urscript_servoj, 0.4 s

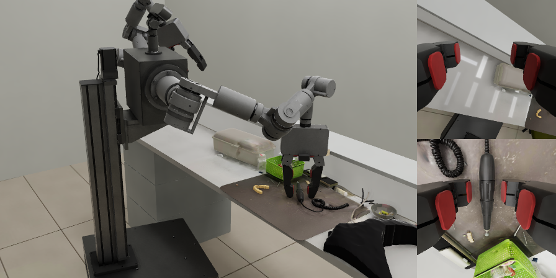R joints -25 69 52 -65 47 114 140, 575 -339 21, 0 0 -100, -89 45 0, 73. L joints -77 18 7 -110 65 -116 98, 410 502 378, 56 0 -83, 49 -81 33, 106. Torso joints 513. Base. Camera -340 -1734 848, 33 88 -34, 94 -35 0
servoj([-0.4284, 1.2023, 0.9129, -1.1367, 0.8254, 1.9848, 2.4387]) # right
rq_move(80) # right
servoj([-1.3359, 0.3192, 0.1295, -1.9134, 1.1355, -2.0284, 1.7102]) # left
rq_move(0) # left
set_torso([0.513])
set_base([0.000, 0.000, 0.0000])

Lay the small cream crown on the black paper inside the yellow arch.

servoj([-0.3971, 1.2056, 0.9202, -1.1358, 0.8301, 2.0183, 2.4391]) # right
rq_move(0) # right
set_base([0.000, 0.000, 0.0004])
